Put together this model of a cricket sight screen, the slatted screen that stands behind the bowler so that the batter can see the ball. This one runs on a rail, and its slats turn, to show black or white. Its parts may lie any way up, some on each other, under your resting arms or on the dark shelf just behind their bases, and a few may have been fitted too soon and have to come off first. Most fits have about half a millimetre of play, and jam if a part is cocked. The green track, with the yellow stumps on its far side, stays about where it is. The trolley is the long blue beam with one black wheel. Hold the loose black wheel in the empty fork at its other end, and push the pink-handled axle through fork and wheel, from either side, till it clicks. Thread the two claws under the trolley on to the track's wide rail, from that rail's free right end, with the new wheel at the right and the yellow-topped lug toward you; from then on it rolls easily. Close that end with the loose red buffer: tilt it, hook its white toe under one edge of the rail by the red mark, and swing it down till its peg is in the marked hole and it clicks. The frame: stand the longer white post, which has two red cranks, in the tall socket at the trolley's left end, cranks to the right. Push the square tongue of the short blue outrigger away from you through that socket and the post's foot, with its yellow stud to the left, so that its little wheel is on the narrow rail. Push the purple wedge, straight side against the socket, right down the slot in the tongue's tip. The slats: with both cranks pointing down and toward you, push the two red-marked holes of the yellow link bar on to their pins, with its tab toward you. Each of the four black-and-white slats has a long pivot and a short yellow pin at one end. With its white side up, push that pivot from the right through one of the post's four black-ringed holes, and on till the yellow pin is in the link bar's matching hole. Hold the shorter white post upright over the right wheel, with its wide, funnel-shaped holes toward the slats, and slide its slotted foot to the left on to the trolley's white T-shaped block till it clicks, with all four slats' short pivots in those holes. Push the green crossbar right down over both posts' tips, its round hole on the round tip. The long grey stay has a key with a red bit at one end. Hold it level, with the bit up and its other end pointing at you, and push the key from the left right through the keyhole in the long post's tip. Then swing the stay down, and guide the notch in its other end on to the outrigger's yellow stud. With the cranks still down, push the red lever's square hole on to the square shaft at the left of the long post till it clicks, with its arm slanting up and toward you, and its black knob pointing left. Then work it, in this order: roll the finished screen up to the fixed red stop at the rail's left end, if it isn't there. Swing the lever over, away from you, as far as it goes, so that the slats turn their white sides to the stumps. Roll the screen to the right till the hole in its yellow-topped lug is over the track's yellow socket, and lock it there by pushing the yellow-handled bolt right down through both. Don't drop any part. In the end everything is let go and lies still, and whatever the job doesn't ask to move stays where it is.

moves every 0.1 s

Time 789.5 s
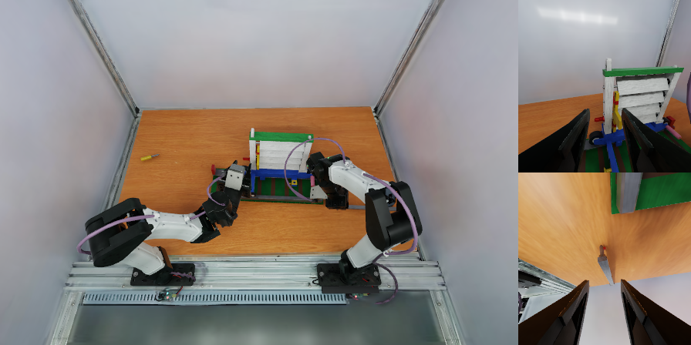C559 R578719352550586501513491599042 L489679368526495596596502474043

R497509500491486497500
R498509498493489498500
R498510497493490497500
R498508497494492498500
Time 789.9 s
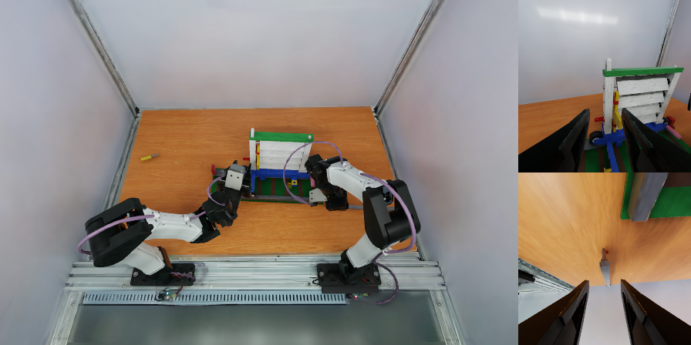C559 R578721352551586501506495600042 L489679368526495596596502474043

R498505499495494498500
R498503499496495499500
R499503499496496499500
R498503498496496499500
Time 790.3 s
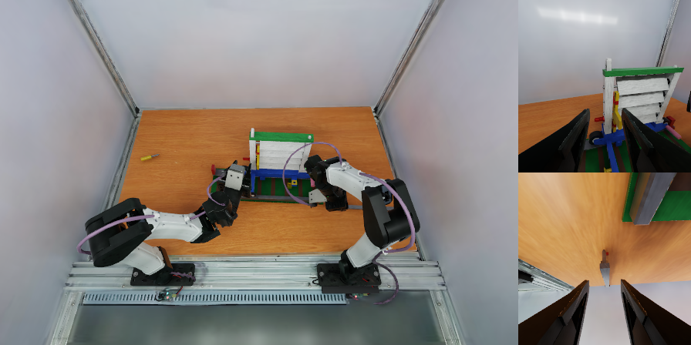C559 R578721352552586502504496600042 L489679368526495596596502474043

R499502498496496499500
R499502498496497499500
R499501498497498499500
hold
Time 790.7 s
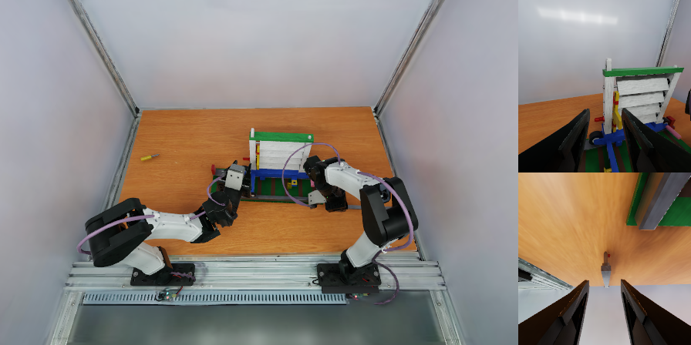C559 R578722352552585501502498600042 L489679368526495596596502474043

hold
hold
R501498500
hold
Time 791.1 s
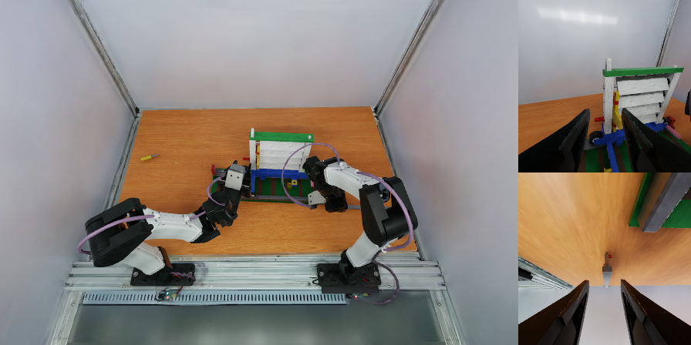C559 R578722351553585500501499600042 L489679368526495596596502474043

hold
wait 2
R499499502
R499499502
R503502505502499503495
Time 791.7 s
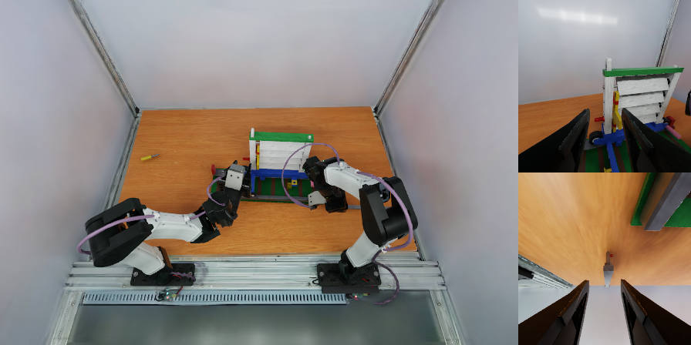C559 R578722351553585499501500600041 L489679368526495596596502474043

R507506507502499505495
R511509507502499506500
R512511505502500506500
R508514501502499505500
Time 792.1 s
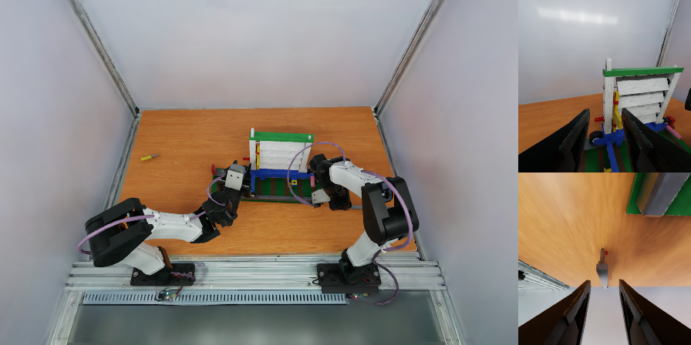C559 R582724353551586499501500600037 L489679368526495596597502474043

R504514500502499505500
R502514500502499505500
R502513500502499504500
R501512500502500504500
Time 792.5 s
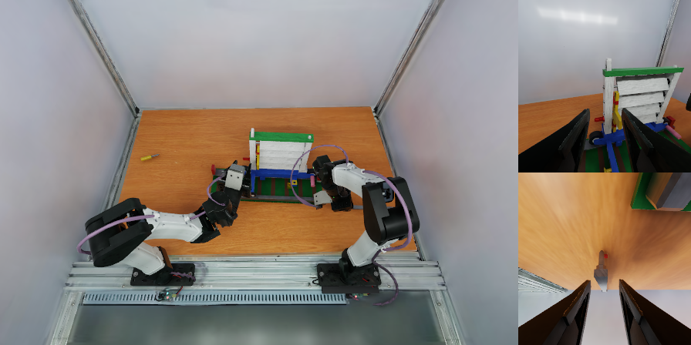C559 R583726353551586500500500600037 L489679368526495596597502474043

R501512498501500503500
R502512497501501503500
R503513495500501503500
R502512495
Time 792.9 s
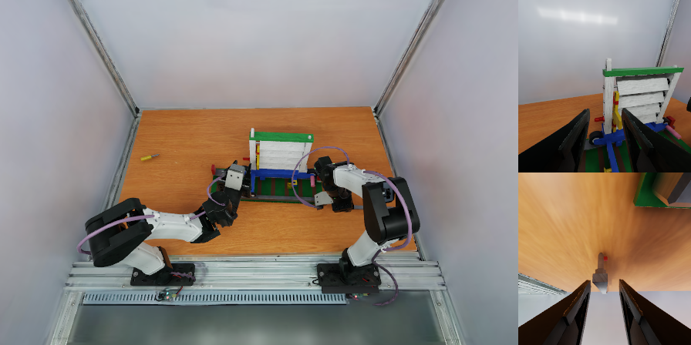C559 R584728353550586501500499600037 L489679368526495596597502474043

R500510496
R499508496
R499508496
R499508495
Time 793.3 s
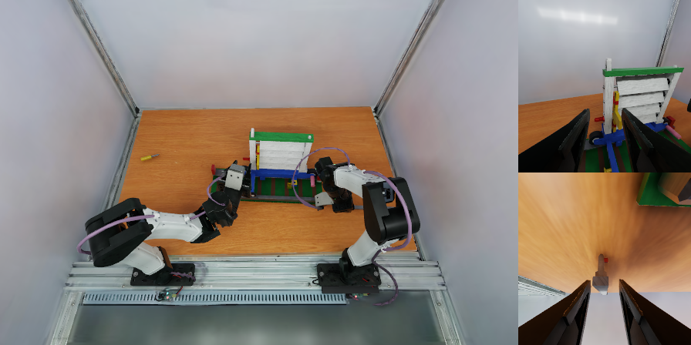C559 R585729353550587501500499600037 L489679368526495596597502474043

R499506496
R498503498
R498501500
hold
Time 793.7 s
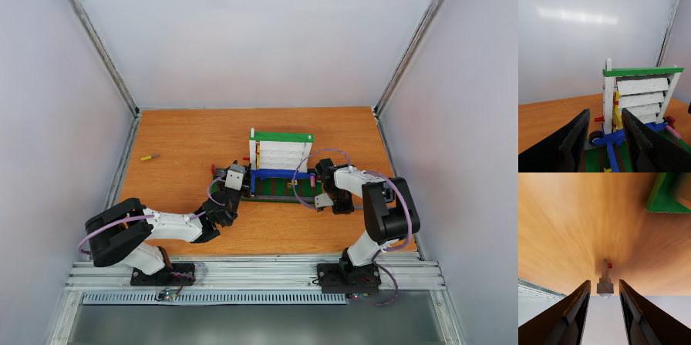C559 R584730352548588500501500600037 L489679368526495596597502474043

hold
R500499500500500500470
R500499500500500500470
R500499500500500500481
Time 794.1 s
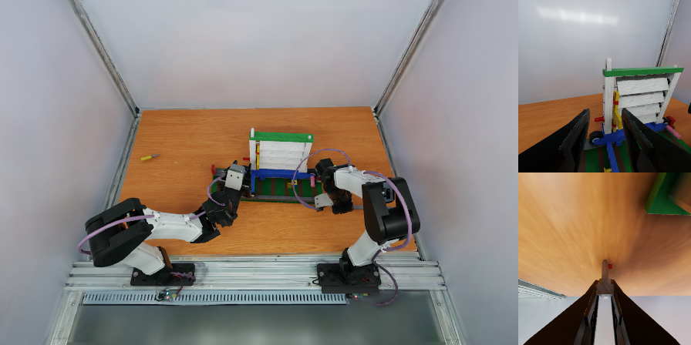C559 R584731352548588500501500600014 L489679368526495596597502474043

R500499500500500500494
R500499500500500500494
R500499500500500500494
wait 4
R497493497499500499490 L505513498494499502500
R494487495 L511526496488499505500
R492481495 L520532491483499506500
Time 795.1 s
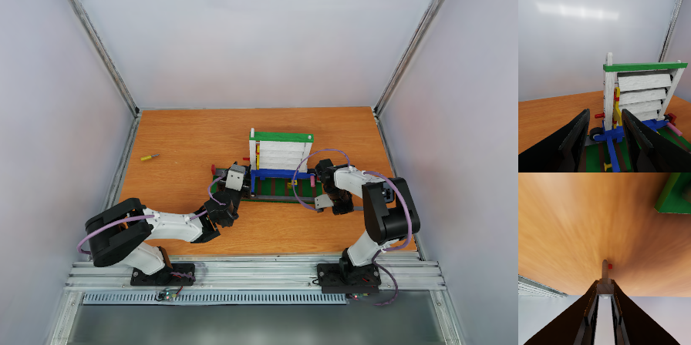C559 R584730351548588498500502600013 L490682367525500597597503475043

R489476499 L528532487481499507500
R488473504 L529529482481498508500
R488473504 L524529480482497510500
R490475501 L516528478483495512500
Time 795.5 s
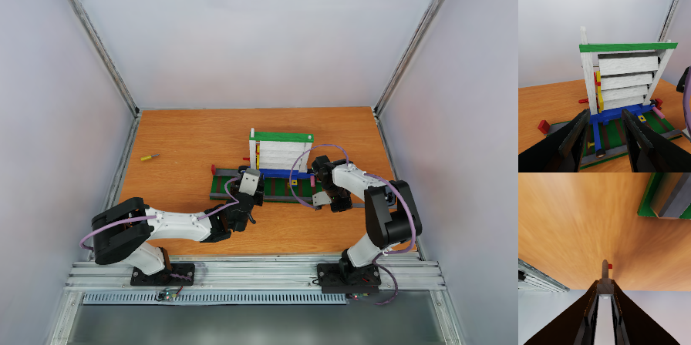C559 R581724351548588499499501600013 L500688362527517595596502473043

R491476498502502500490 L510526476485494513500
R493476496503502500490 L505521474488493514500
R494476495504503501490 L502516472490493515500
R494474495506504501490 L497510472493493516500
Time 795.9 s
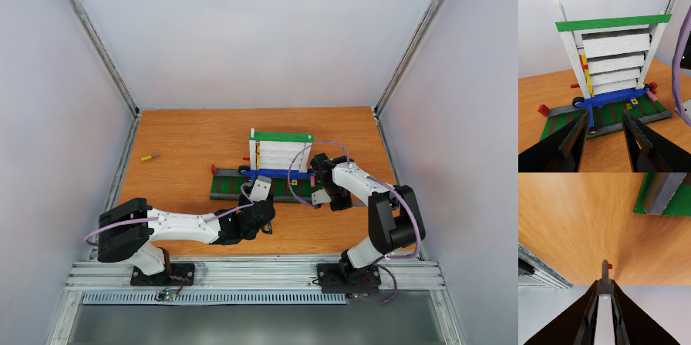C559 R579718350548588500500500600014 L505692354523531592596508474043

R494474494506504501490 L494505472495492516500
R493471494508506500490 L489499472498492516500
R492468494509507500490 L486495472501493516500
R490463496513510501490 L485488472503494516500
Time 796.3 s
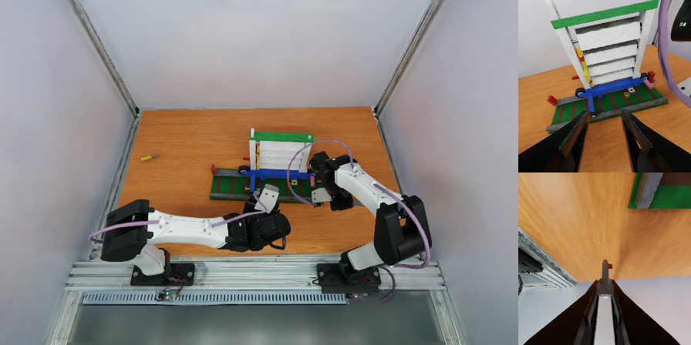C559 R578712348547588503503495600014 L507691347518537591596515476043

R489459497516512502490 L485482473505495515500
R486455500520515503490 L489479476506496512500
R485454502522517504490 L491478479507498510500
R483456505523518505490 L490485488507498509500
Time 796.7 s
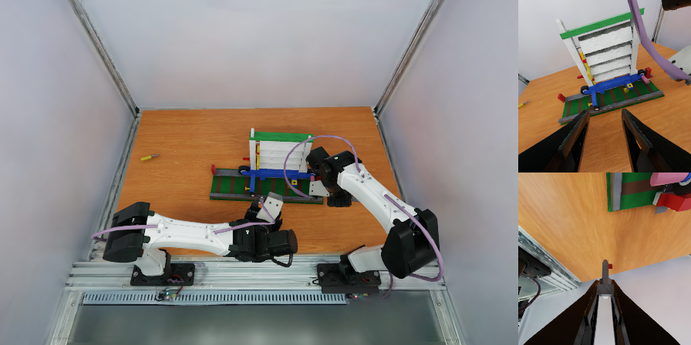C559 R572699348543589515515477596014 L507686337514537592594523476043

R484458507524520506490 L490490495506497507500
R484461508524521507490 L491493500506497506500
R484463510524522508490 L493494501505498505500
R483465512523522509490 L495492501505498504500
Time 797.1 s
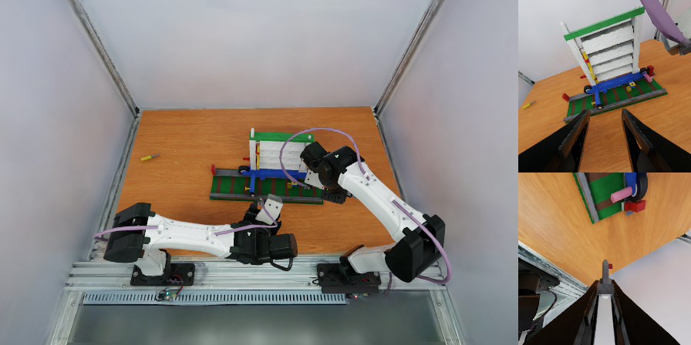C559 R566689349539589525532462587014 L506686337512536592594526477043

R482467513523522511490 L496492500505498503500
R480469514522522512490 L497493500505499502500
R479472515522522512490 L498495500503499502500
R477473516521522513490 L499498500
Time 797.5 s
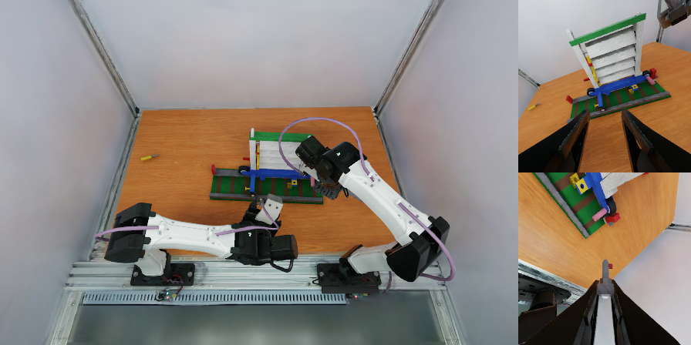C559 R560681351533588534552453572014 L505684337510533594594529480043

R476475517520523514490
R475477517519523515490
R474478517519523516490
R473479516518523517490
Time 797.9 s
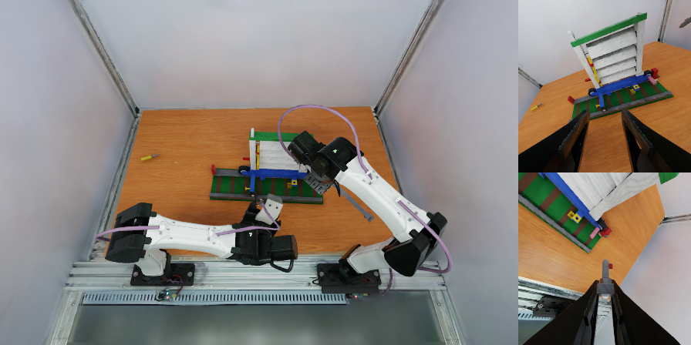C559 R553676353527587541570453554014 L505684337510533594593530480043

R472479516517523518490
R471480517517523519490
R470481517516522520490
R468483516515522521490
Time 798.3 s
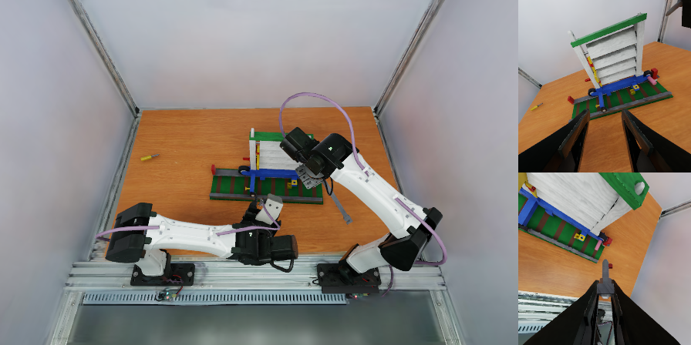C559 R546672355521586545585460535014 L505684337510533594593530480043

R466483516515522523490
R463483517514522524490
R461484516513522525490
R460485515512522526490
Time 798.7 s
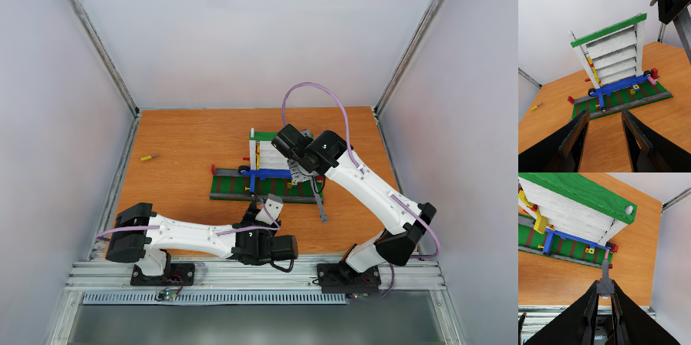C559 R538668358515585550595474516014 L505684337510533594593530480043

R458487514511521527490
R458488512510521528490
R456488511509521529490
R456490510507520530490
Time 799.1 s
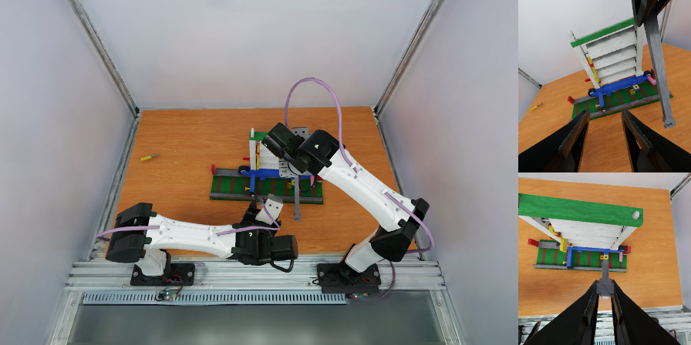C559 R530667359508585553600491500014 L505684337510533594593530480043

R457491509506518528490
R464492508505515523490
R467492507505512521490
R470493505505510519490
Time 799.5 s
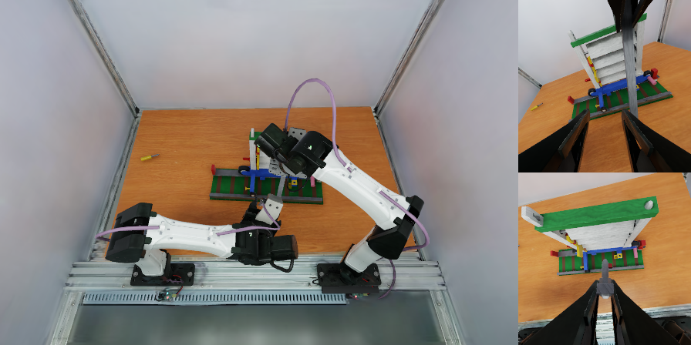C559 R521667359499584554598510485014 L505684337510533594593530480043

R472494505504509517490
R476495504504507514490
R481498503503506511490
R483501501503504509490
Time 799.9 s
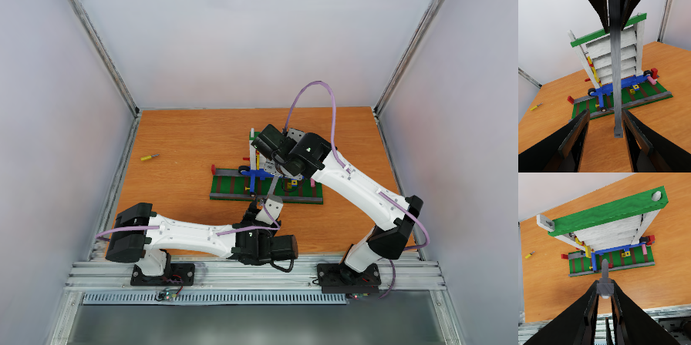C559 R518666358495583555596519480014 L505684337510533594593530480043

R485503499502503507490
R486505498502503506490
R487501499502503507490
R488498501503502507490
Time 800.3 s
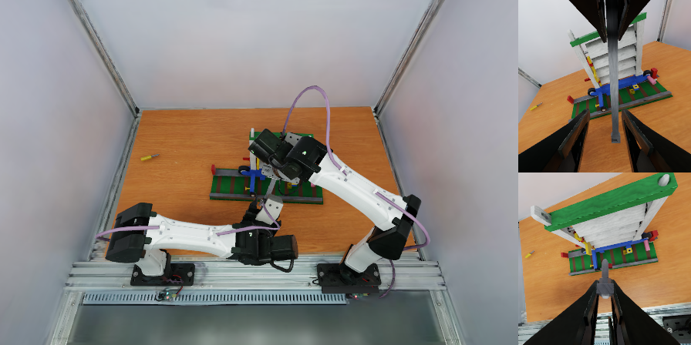C559 R516669357494584554596520479014 L505684337510533594593530480043

R490496502503502506490
R491495503504502506490
R491494502504502506490
R491494503504501505490
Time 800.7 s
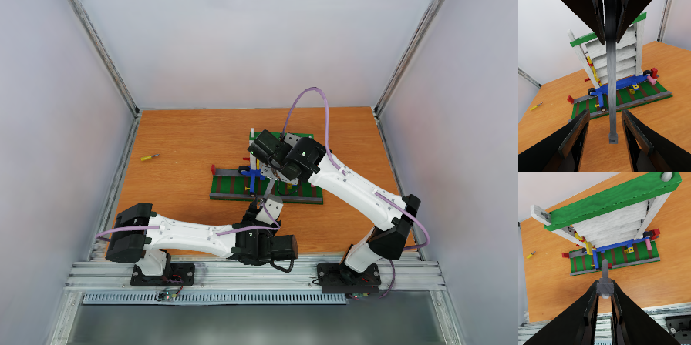C559 R515669357493584554595522478014 L505684337510533594593530480043

R493494502503501505490
R496495503503501503490
R499496502502501502490
R500498501
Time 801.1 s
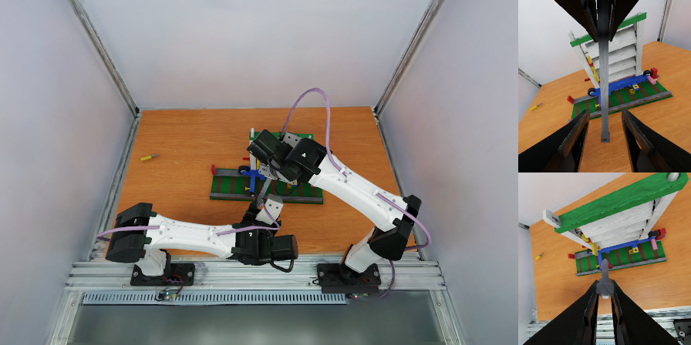C559 R513668357490582556594527478014 L505684337510533594593530480043

hold
hold
R502501501
R502501501
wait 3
L501501505
L501502510499501500500
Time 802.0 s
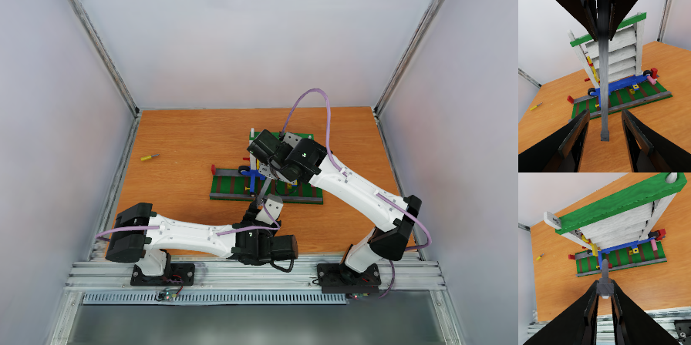C559 R513668357490582557594527478014 L505684337510533594593530480043

L501503514
L499504516
L496505516
L496504515
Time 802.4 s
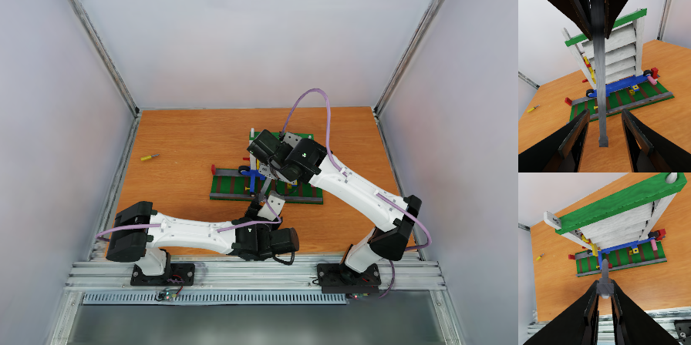C559 R513668357490582557594527478014 L506686340510534593593530479043

L497502513
L497502513
L497503513
L497503514
